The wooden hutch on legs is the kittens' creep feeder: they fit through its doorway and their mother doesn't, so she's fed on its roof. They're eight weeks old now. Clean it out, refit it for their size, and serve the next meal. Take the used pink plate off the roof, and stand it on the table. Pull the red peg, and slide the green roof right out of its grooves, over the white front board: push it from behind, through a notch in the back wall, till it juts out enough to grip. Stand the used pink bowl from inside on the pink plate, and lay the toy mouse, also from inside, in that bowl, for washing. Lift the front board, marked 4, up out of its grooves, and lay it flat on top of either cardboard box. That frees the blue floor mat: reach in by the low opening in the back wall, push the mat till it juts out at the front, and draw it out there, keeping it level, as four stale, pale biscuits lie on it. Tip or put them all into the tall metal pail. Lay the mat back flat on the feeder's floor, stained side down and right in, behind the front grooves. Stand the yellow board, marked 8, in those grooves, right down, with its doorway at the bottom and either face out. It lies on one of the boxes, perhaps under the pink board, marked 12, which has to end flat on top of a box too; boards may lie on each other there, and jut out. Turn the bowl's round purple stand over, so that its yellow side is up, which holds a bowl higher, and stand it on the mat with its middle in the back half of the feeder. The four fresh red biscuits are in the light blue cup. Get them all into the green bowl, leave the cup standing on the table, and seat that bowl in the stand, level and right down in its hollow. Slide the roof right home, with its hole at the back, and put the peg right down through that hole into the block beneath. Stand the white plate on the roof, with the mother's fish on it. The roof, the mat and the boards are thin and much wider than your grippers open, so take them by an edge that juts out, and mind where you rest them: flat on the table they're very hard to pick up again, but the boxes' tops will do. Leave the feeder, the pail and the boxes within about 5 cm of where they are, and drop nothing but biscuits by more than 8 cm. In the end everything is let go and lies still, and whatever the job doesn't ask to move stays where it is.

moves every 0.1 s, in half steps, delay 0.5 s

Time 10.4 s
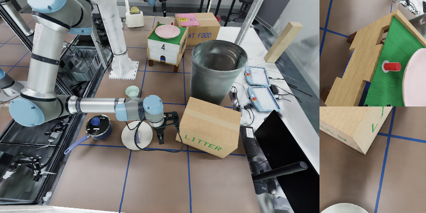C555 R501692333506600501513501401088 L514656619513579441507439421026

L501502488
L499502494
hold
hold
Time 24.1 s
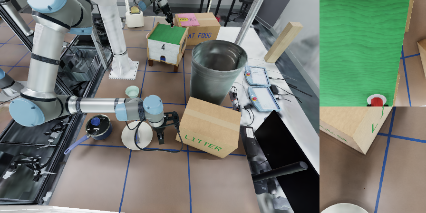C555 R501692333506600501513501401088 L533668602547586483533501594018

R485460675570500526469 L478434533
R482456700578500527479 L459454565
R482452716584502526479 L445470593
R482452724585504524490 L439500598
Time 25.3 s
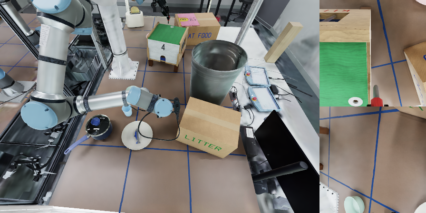C555 R495683383486576563504564423026 L523660617547587483533500594018

R486484721543536491500 L483500458
R486484719539538489500 L484500450
R486484719537538488500 L485498445
R486484717535540488500 L492498432
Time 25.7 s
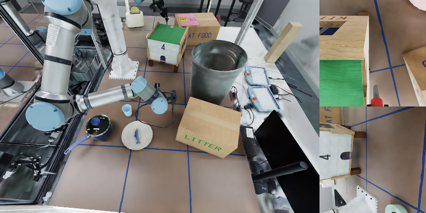C555 R493679411490555583497583445026 L521664619547587483533500594018

R486486717533540486500 L497498422
R488486719533542486500 L500498413
R490484719533542486500 L503500409
R496484718531544486500 L505500407
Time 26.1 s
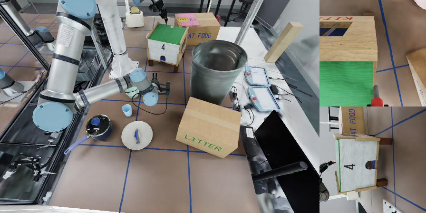C555 R492677438504537593493593463026 L519664615547587483533500594018

R502484717531546486500 L505500407
R510486698529544487500 L501500405
R518488681525542489500 L497500406
R519492643521536491500 L494500414
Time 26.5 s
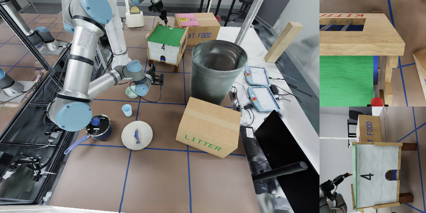C555 R491675465521523595494597478026 L518664606547587483533500594018

R521498610515528494500 L491500423
R517498571510520497500 L491500445
R511500543506512497500 L494500464
R507500521502506498500 L503492490
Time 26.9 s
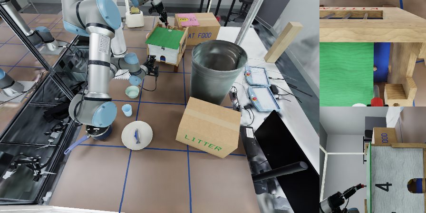C555 R491673491539509592497600492026 L519664595547587483533500594018

R503502510 L513484510
R500502504 L535470538
L554456562
L568458582
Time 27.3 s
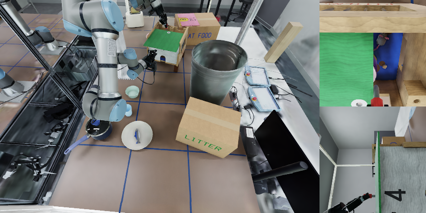C555 R493672505550501586500600499026 L518664586547587483533500594018

L580466593
L573480586
L561492575
L543498553
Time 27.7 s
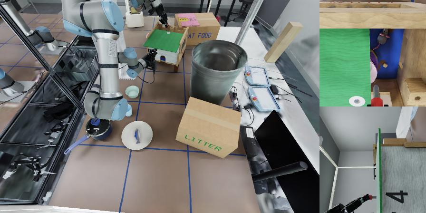C555 R494672507552500585500600500026 L520662587547587483533500594018

L526500533
L514500518
L507500509
L504498503
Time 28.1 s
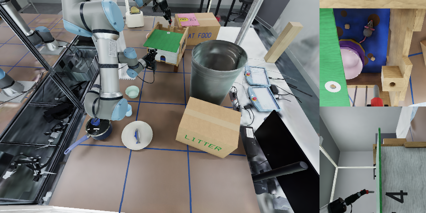C555 R494672507552500585501600500026 L528658597547587483533500594018

hold
hold
hold
hold
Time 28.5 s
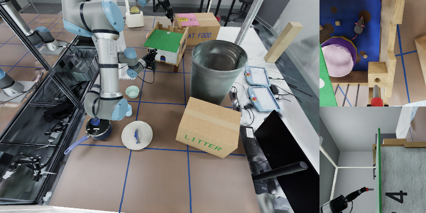C555 R494672507552500585501600500026 L532658602547587483533500594018

hold
L498508500
L498518500
L498526500
L498532500
L498534500
L498534500
L498540500
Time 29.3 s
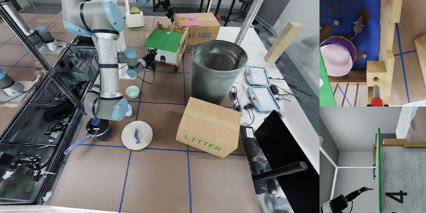C555 R494672507552500585501600500026 L533658602547587483534500594018

L498546500
L498546500
L498544500
L498532500
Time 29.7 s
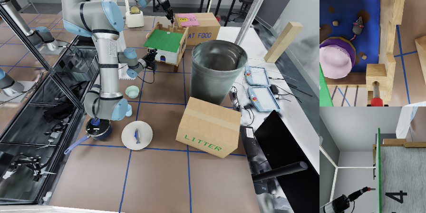C555 R494672507552500585501600500026 L533661602547587483534500594018

L498522500
L498514500
L498508500
L498504500
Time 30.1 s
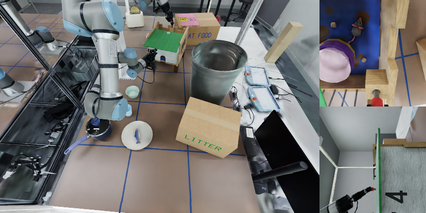C555 R494672507552500585501600500026 L533666602547587483534500594018

hold
hold
hold
R512498515 L498502500500500500518
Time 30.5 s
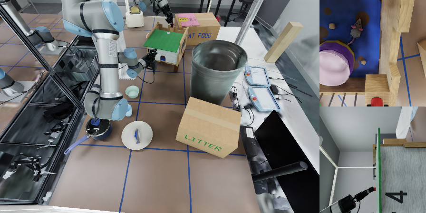C555 R494672507552500585501600500026 L533669602547587483534500594018

R522498530 L498502500500500500518
R539496554 L498502500500500500518
R551498572500498502500 L498502500500500500518
R551498574 L500486500500500500511
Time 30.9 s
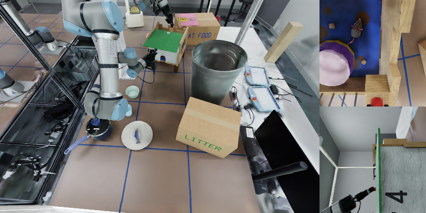C555 R494672507552500585501600500026 L533669602547586483534501594018

R549500573 L500470500
R535500554500500500474 L500446500
R522500536500500500474 L502422500
R513500521500500500474 L502420500
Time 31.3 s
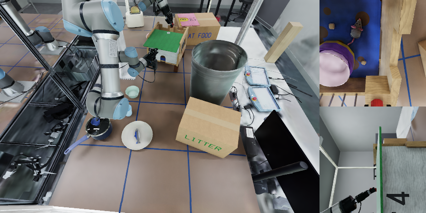C555 R496672510552500585501600500026 L533670602547586483534501594031

R507502509 L500424500
R504502503500500500488 L500444500
R502502502500500500495 L500462500
R502502500500500500495 L500476500
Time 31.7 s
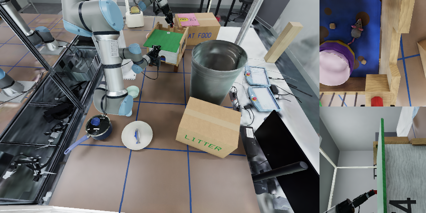C555 R501672518551500586500600500026 L532668602547586483533500594036

R502500500500500500495 L500484500
L500490500
L500494500
hold
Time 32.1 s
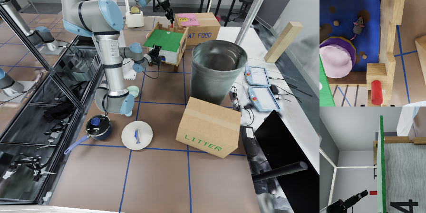C555 R502672520551500586500600500005 L533659602547586483533500594036

hold
hold
hold
hold
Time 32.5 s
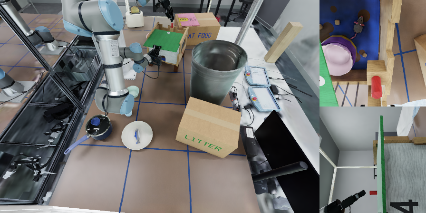C555 R503672520551500586500600500005 L533657602547586483534500594036

R497502488
R493502477
R487500459
R481498446
R472498421
R464498402
R456498384
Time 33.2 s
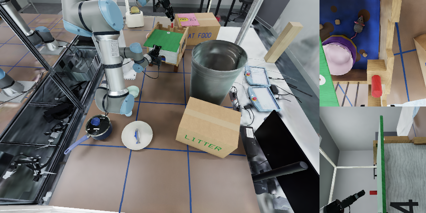C555 R503672520551500586500600500005 L533657602547586483534501594036

R453498375
R450496369
R450496365
R447496361
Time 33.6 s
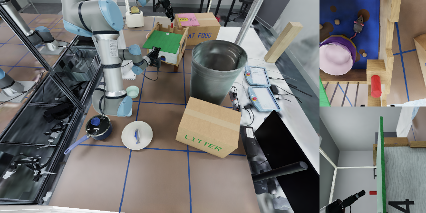C555 R501672514551500586500600500005 L533657602547586483534500594036

R444494356
R457482344502494496495
R468470335503486492495
R497444325506480485495
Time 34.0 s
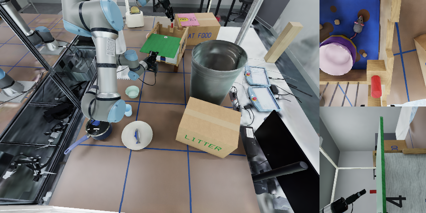C555 R496672499551500586500600500005 L533657602547586483534501594036

R523424320510476479495
R547410317511476476495
R561400317511476475495
R573396318511480475495
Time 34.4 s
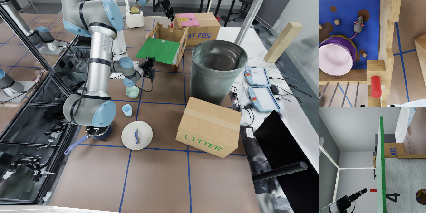C555 R490672482551500586500600500005 L533657602547586483534500594036

R579394317511482476495
R585400317510488481495
R589406314510492483495
R594420311509498489495
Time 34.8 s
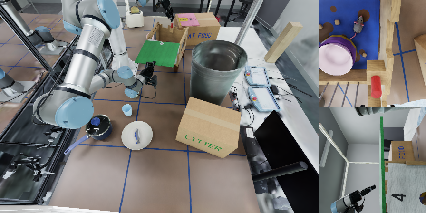C555 R492664461543493590508600504005 L533657602547586483534500594036

R596432307507504495495
R597450303508512501495
R599464299507518505495
R599480297509522509495
